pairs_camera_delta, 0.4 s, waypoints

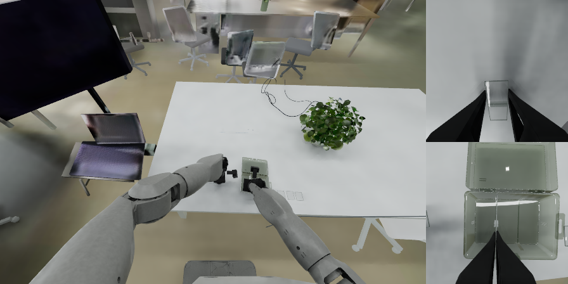R 217 253 951, 6 22 97, 99 14 -9, 1. L 35 232 1006, -1 60 80, -1 80 -60, 40. Base. Camera 956, 1 -60 -80

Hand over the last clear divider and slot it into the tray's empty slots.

R: grip=+19 | L: position x=+4 y=-2 z=-5 rotation rx=+0.9 ry=+1.3 rz=+0.0 grip=-11 | base forward=+0 left=+0 turn_left=+0.0
